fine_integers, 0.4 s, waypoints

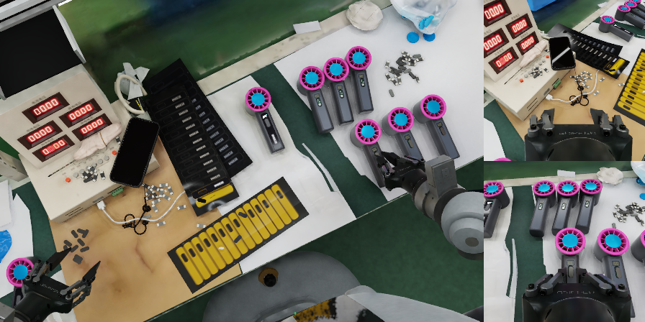R 294 -300 52, 64 0 -77, 0 -100 0, 16. L 307 342 145, 48 -47 -74, -71 -71 0, 61. Camera 173 73 1010, 22 -9 -97, -37 -93 0
29436,-29997,5185,29561,-14,10626,1554,30662,34188,14454,24951,-10293,9611,6119

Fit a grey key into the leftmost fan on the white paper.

26340,-30046,8836,29767,-11,9985,1616,30650,34169,14437,24960,-10293,9622,6136
